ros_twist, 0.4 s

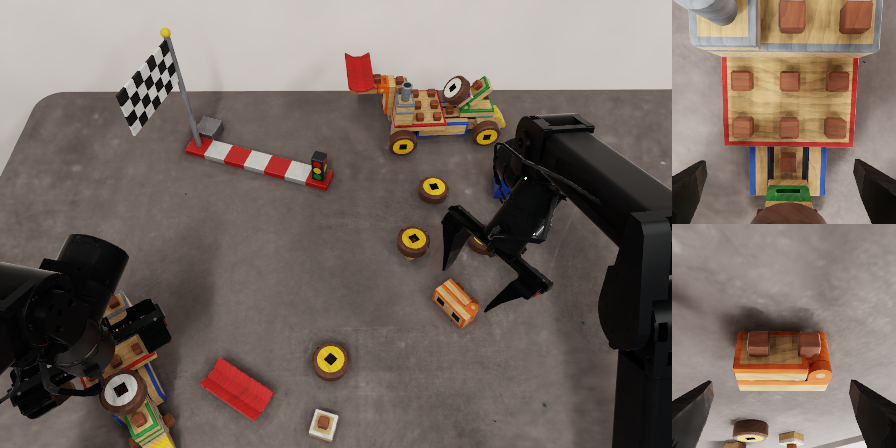R 372 -215 53, -30 40 -87, -81 -58 1, 81. L 256 266 89, 17 13 -98, 54 -84 -2, 86. Camera 19 -5 714, 58 -3 -81, -4 -100 0

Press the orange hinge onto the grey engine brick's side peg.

right_twist: {linear: {x: 0.000, y: 0.000, z: 0.000}, angular: {x: 0.00, y: 0.00, z: 0.00}}
right_gripper: {position: 0.082}
left_twist: {linear: {x: -0.003, y: 0.000, z: -0.003}, angular: {x: 0.00, y: 0.00, z: -0.01}}
left_gripper: {position: 0.087}
